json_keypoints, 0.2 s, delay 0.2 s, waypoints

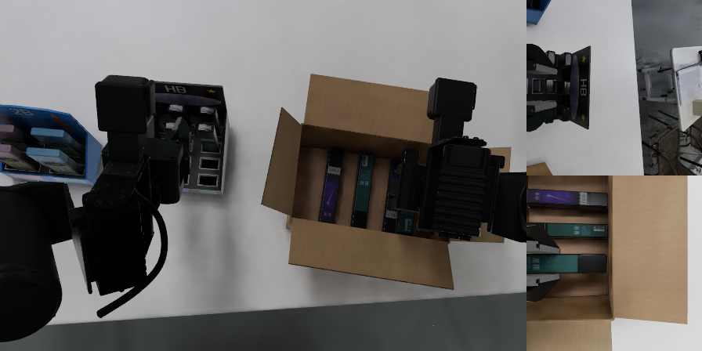R 471 -180 98, 18 -4 -98, -16 -99 1, 23. L 533 147 192, 70 -6 -71, -8 -100 0, 30. Camera 326 28 803, 24 -1 -97, 0 -100 0
{"right": {"points": [450.0, -175.4, 216.1, 474.5, -159.3, 97.9, 467.6, -201.3, 98.4]}, "left": {"points": [449.0, 154.0, 277.5, 530.7, 122.0, 191.8, 534.8, 172.1, 191.8]}}

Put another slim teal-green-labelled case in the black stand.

{"right": {"points": [453.0, -175.7, 259.6, 478.0, -164.9, 141.8, 473.3, -194.3, 141.8]}, "left": {"points": [443.4, 160.6, 299.8, 523.2, 115.4, 216.2, 531.0, 177.4, 213.6]}}
